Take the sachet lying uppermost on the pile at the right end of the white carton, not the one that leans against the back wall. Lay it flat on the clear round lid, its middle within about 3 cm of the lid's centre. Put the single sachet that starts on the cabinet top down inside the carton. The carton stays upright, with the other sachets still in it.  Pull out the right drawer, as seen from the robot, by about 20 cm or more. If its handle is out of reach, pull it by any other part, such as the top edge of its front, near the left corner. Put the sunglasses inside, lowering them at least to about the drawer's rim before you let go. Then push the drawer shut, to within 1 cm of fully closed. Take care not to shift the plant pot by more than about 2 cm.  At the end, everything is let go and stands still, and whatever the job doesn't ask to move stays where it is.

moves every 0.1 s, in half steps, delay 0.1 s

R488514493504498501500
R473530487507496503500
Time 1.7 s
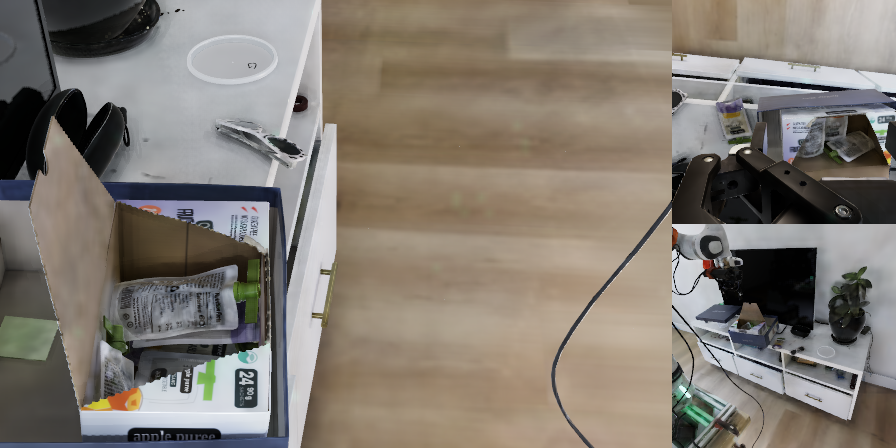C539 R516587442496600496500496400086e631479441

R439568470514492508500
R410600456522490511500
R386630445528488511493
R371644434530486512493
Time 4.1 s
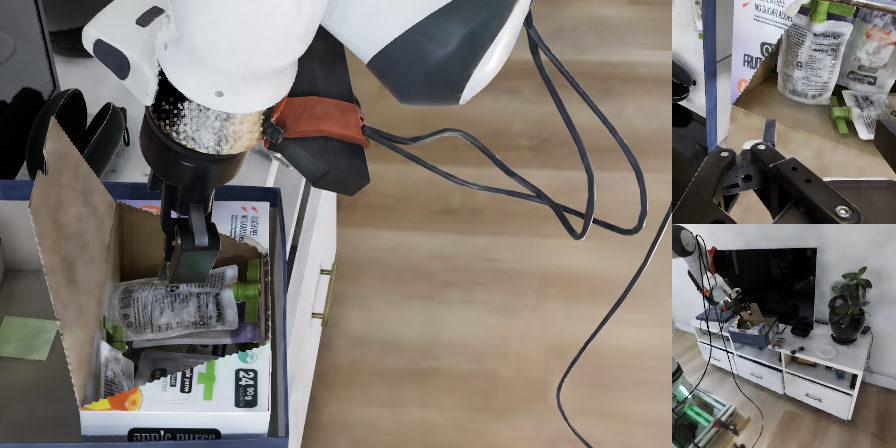C539 R467641417473590533518538409073e572510427

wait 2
R496516505
R491534512
R480564522
R472588528
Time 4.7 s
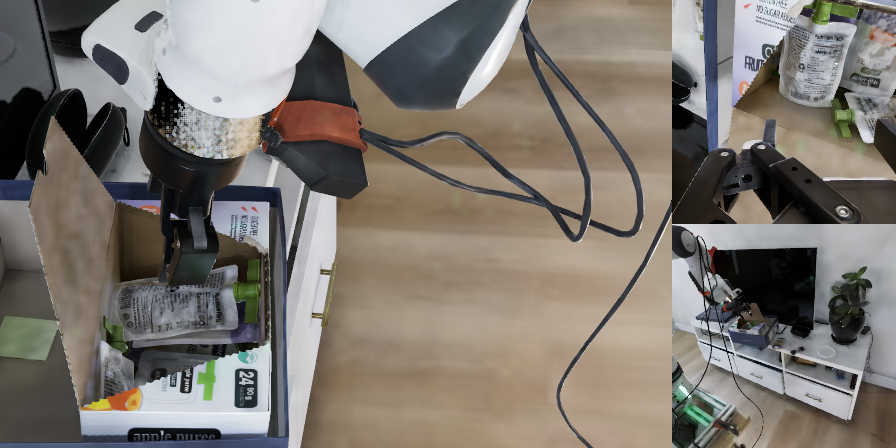C539 R466643419473590534518539410073e570511427

R463604528
R457612528
R459600523495496502500
R460584519494496504500
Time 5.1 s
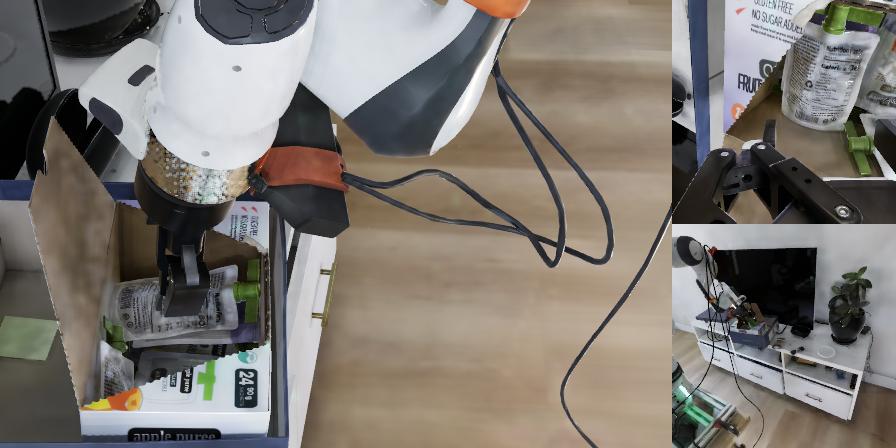C539 R464656424474590535518540410073e565520426

R467564513494498504500
R470548510494498504500
R476538508494498504500
R478536506494498504500
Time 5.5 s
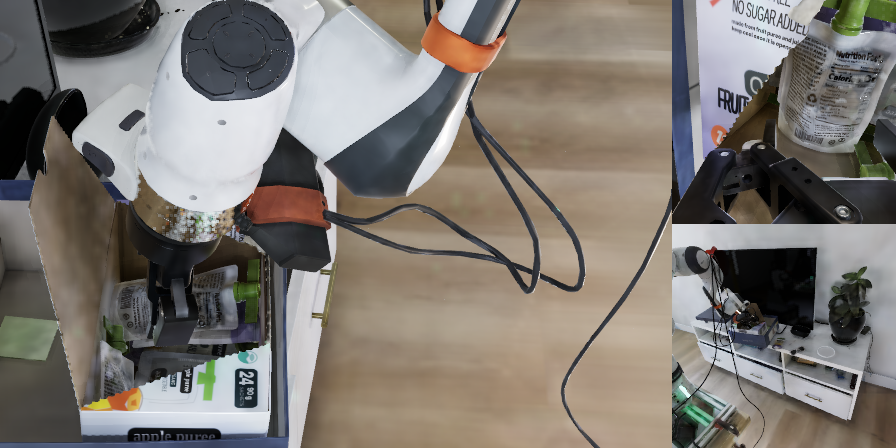C539 R460666427474590535519540410073e560529426

R482536508495498502500
R484538509493498502500
R484538509493498502500
R484536509493498502500
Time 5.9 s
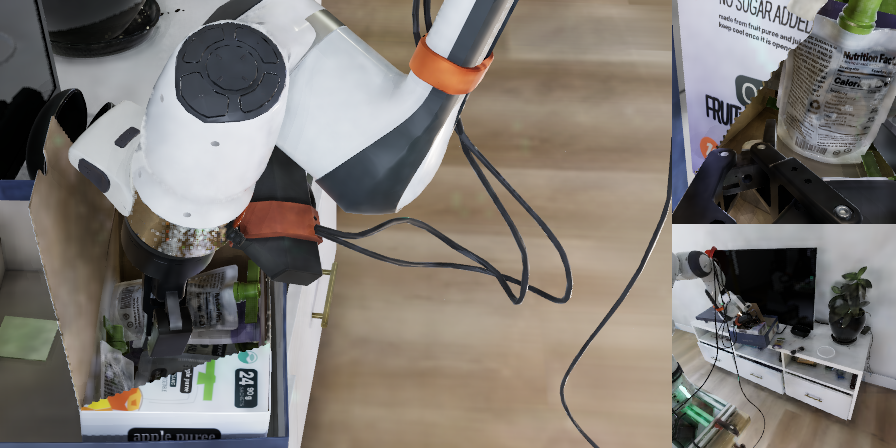C539 R459671429473590535518541411073e558533426

R485526505493498502500
R488518502493498502500
R493512502493498502500
R496508500493498502500
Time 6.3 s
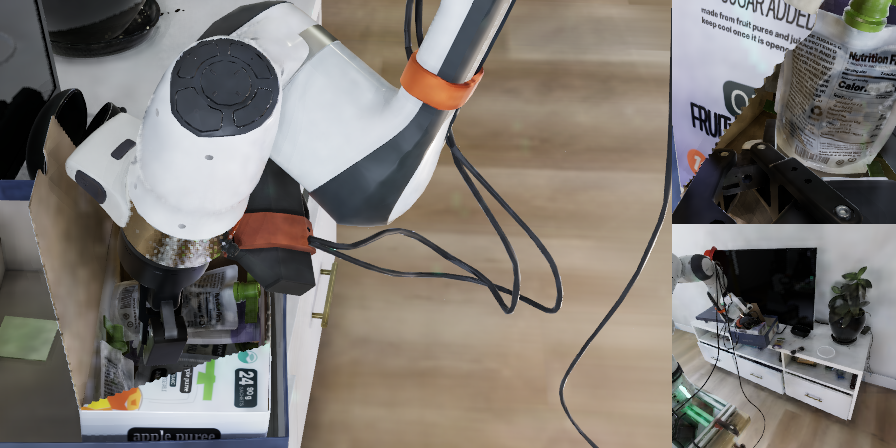C539 R457674430473590535518541410073e557536427

R496506500493498502460
R496506499495498502460
R498504499496498500460
R500504500498498499460
